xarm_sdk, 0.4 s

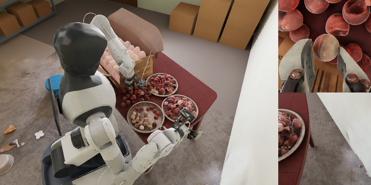R 458 -344 288, 93 25 -27, 26 -97 -3, 126. L 320 227 62, 12 12 -99, -81 -55 -17, 26. Camera 3 -717 1123, 25 61 -75, 93 -38 0
right.set_servo_cartesian([458.3, -344.0, 287.6, -174.6, -74.1, 9.7])
right.set_gripper_position(850)
left.set_servo_cartesian([320.3, 227.1, 62.0, -170.4, 1.8, -55.4])
left.set_gripper_position(172)

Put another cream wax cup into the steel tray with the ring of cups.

left.set_servo_cartesian([330.4, 141.0, 91.2, -172.8, 1.2, -60.4])
left.set_gripper_position(70)
